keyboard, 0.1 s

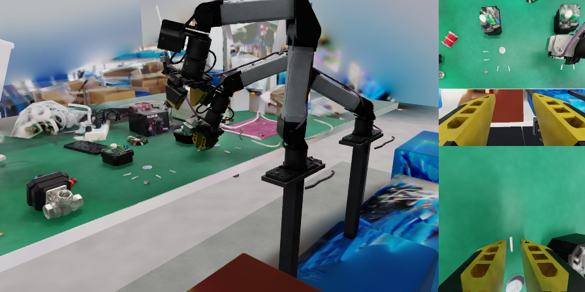R -66 391 1220, -42 91 -4, -68 -28 68, 21. L -94 198 1000, -25 93 26, 67 -2 74, 57. Camera 407, 0 30 95, 100 0 0

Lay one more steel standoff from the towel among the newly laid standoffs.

R> d5 r8 w1 x1 L> x1
